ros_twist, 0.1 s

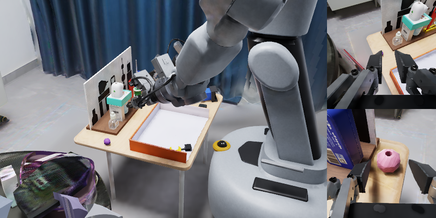R 578 -259 24, 83 25 -50, 29 -96 0, 61. L 385 270 213, 75 -34 -57, -41 -91 0, 22. Camera -54 1102 756, 32 -80 -51, -93 -36 -1

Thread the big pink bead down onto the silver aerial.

right_twist: {linear: {x: 0.025, y: 0.004, z: -0.012}, angular: {x: 0.00, y: 0.00, z: 0.00}}
right_gripper: {position: 0.062}
left_twist: {linear: {x: 0.000, y: 0.000, z: 0.000}, angular: {x: 0.00, y: 0.00, z: 0.00}}
left_gripper: {position: 0.023}
